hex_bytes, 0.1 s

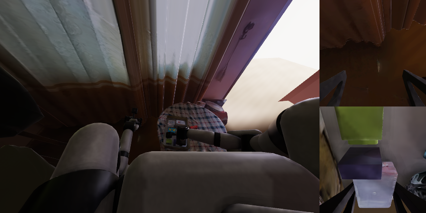R 166 695 293, 11 99 -2, 16 1 99, 53. L -221 644 464, -14 69 71, 97 22 -3, 89. Base. Camera 722, 0 72 70, 100 0 0

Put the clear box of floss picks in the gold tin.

800800800800800800727800800800800800800009800800800
